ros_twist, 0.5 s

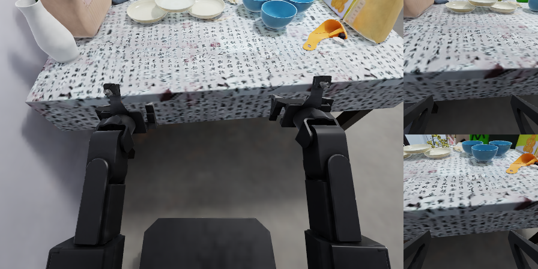R 558 -229 88, 94 0 -34, -1 -100 -2, 99. L 552 220 64, 92 -1 -40, 0 -100 4, 99. Base. Camera 218 24 479, 50 0 -87, 0 -100 0

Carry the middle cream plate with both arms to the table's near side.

right_twist: {linear: {x: 0.003, y: 0.000, z: 0.033}, angular: {x: 0.00, y: -0.03, z: 0.00}}
right_gripper: {position: 0.099}
left_twist: {linear: {x: 0.003, y: 0.000, z: 0.033}, angular: {x: 0.00, y: -0.03, z: 0.00}}
left_gripper: {position: 0.099}
cmd_vel: {linear: {x: 0.000, y: 0.000}, angular: {z: 0.000}}
